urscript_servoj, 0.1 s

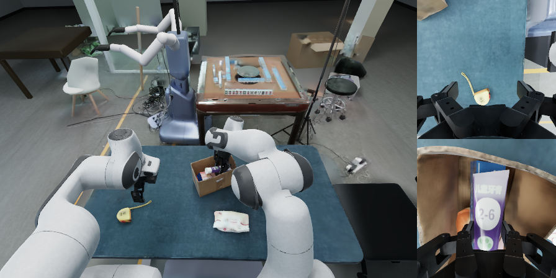R joints 18 28 -5 -105 23 125 13, 587 -56 130, -16 24 -96, -85 -52 1, 37. L joints 1 -41 -1 -153 1 112 46, 330 255 324, 0 3 -100, -100 2 0, 85. Camera -108 -36 1072, 70 3 -71, 2 -100 -3
servoj([0.3124, 0.4896, -0.0872, -1.8384, 0.3945, 2.1815, 0.2216]) # right
rq_move(144) # right
servoj([0.0151, -0.7216, -0.0128, -2.6675, 0.0191, 1.9494, 0.8049]) # left
rq_move(0) # left

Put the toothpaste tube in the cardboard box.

servoj([0.2954, 0.5074, -0.0708, -1.8245, 0.4104, 2.1911, 0.2059]) # right
rq_move(254) # right
